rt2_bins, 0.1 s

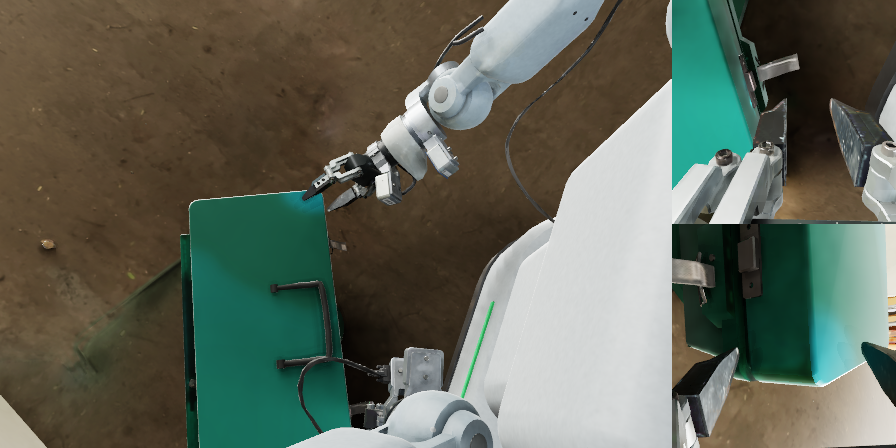R 366 -142 190, 57 68 -47, 44 23 87, 81. L 139 141 232, 10 -2 -100, -95 -29 -8, 27. Camera 218 146 1100, 11 -28 -95, -93 -37 0

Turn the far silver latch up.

0 119 123 127 128 128 128 49 128 128 128 128 128 128 185
